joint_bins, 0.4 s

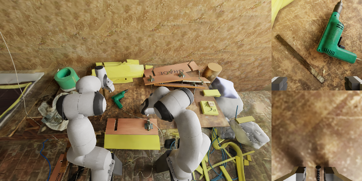R joints 40 31 -15 -138 28 165 -1, 444 -145 17, -1 -2 -100, 71 -70 1, 24. L joints -14 18 15 -115 -6 133 82, 598 305 213, -1 0 -100, -55 -84 0, 76. Camera -117 35 1091, 62 -2 -79, -4 -100 -1

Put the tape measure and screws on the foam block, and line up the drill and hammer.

127 128 128 128 127 128 128 78 128 128 128 128 128 128 128 255
